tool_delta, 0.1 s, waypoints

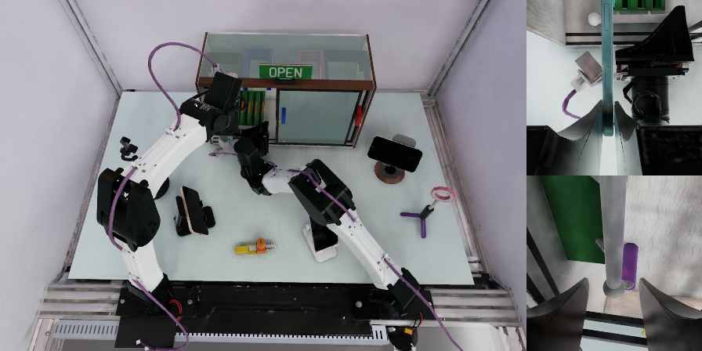R -12 901 710, 5 14 99, 0 -99 14, 44. L -111 759 607, 4 72 69, 100 0 -5, 10. Camera 955, -2 86 51, 100 2 0

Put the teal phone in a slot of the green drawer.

R500500500500500500501 L500500500501499501490
